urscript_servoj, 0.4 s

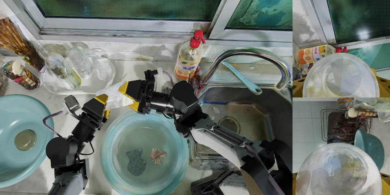R joints 16 91 40 49 -43 89, 368 1 229, 50 87 -2, -2 -1 -100, 75. L joints -9 91 29 69 41 -88, 368 61 228, 64 -76 10, -16 -1 99, 66. Camera 140 3 768, 34 -11 -93, -31 -95 0
servoj([0.2857, 1.5796, 0.6954, 0.8482, -0.7554, 1.5509]) # right
rq_move(50) # right
servoj([-0.1534, 1.5815, 0.5105, 1.2089, 0.7181, -1.5409]) # left
rq_move(76) # left

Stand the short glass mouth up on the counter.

servoj([0.2865, 1.5733, 0.6938, 0.8431, -0.7542, 1.5508]) # right
rq_move(65) # right
servoj([-0.1534, 1.5815, 0.5104, 1.2089, 0.7178, -1.5426]) # left
rq_move(26) # left
